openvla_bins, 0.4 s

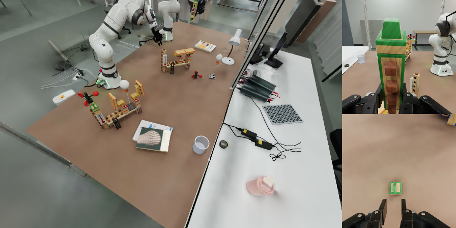R -121 -784 1524, 34 77 54, -66 60 -44, 28. L 206 -902 1227, -44 83 -34, -89 -38 23, 32. Camera 860, 6 -60 -80

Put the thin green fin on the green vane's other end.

129 129 129 128 128 128 81 128 128 128 128 127 127 1
